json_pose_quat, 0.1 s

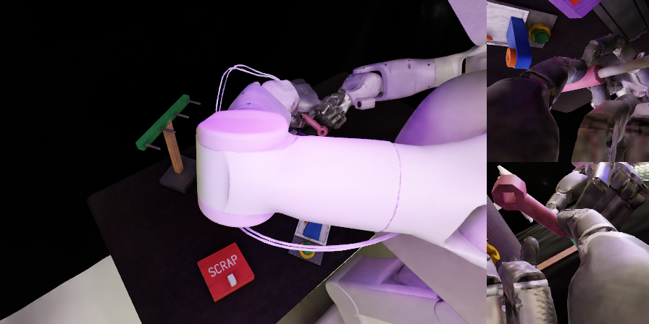R 415 -45 180, -42 88 24, -26 -37 89, 29, tips -57 -75 197, -50 -109 196, -28 -77 100, -9 -79 93, 10 -87 83. L 426 -3 194, 24 -42 -88, 12 -88 45, 13, tips -45 85 193, -46 107 194, -23 75 103, -3 77 97, 16 85 87. Camera 59 525 703, 52 -42 -75, -63 -78 -1
{"right": {"position": [0.415, -0.045, 0.180], "rotation": [0.016, 0.253, -0.561, -0.789], "gripper": 0.029, "thumb": [-0.057, -0.075, 0.197], "index": [-0.050, -0.109, 0.196], "middle": [-0.028, -0.077, 0.100], "ring": [-0.009, -0.079, 0.093], "little": [0.010, -0.087, 0.083]}, "left": {"position": [0.426, -0.003, 0.194], "rotation": [0.226, 0.965, 0.086, 0.106], "gripper": 0.013, "thumb": [-0.045, 0.085, 0.193], "index": [-0.046, 0.107, 0.194], "middle": [-0.023, 0.075, 0.103], "ring": [-0.003, 0.077, 0.097], "little": [0.016, 0.085, 0.087]}}

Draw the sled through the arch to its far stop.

{"right": {"position": [0.414, -0.045, 0.179], "rotation": [0.016, 0.251, -0.561, -0.789], "gripper": 0.032, "index": [-0.050, -0.108, 0.195]}, "left": {"position": [0.426, -0.003, 0.195], "rotation": [0.225, 0.965, 0.081, 0.107], "gripper": 0.000, "index": [-0.045, 0.107, 0.194]}}
